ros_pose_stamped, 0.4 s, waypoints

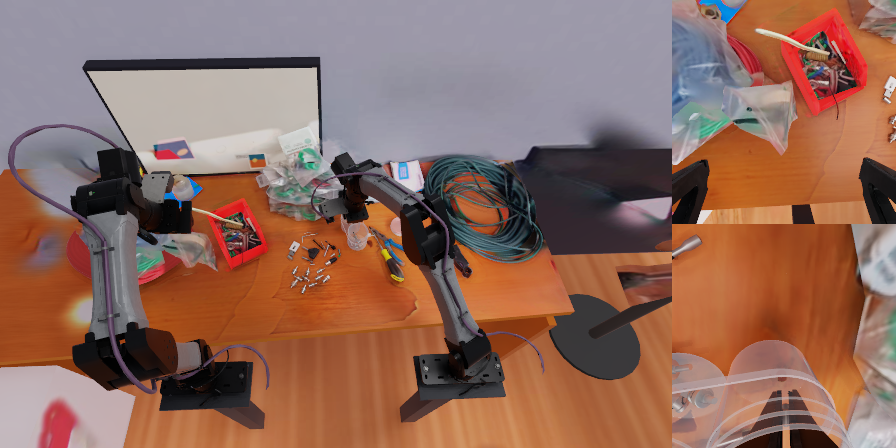R 449 -64 42, 14 7 -99, 96 22 16, 4. L 272 359 297, 44 0 -90, 0 -100 0, 90. Camera -199 16 977, 56 -3 -83, -4 -100 1
right_pose: {position: {x: 0.4489, y: -0.0638, z: 0.0418}, orientation: {x: 0.620, y: 0.781, z: 0.074, w: 0.032}}
right_gripper: {position: 0.0036}
left_pose: {position: {x: 0.2722, y: 0.3589, z: 0.2974}, orientation: {x: 0.974, y: 0.002, z: 0.225, w: 0.001}}
left_gripper: {position: 0.0896}

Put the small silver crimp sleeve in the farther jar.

right_pose: {position: {x: 0.4510, y: -0.0622, z: 0.0480}, orientation: {x: 0.620, y: 0.779, z: 0.083, w: 0.034}}
right_gripper: {position: 0.0000}
left_pose: {position: {x: 0.2722, y: 0.3589, z: 0.2975}, orientation: {x: 0.974, y: 0.002, z: 0.225, w: 0.001}}
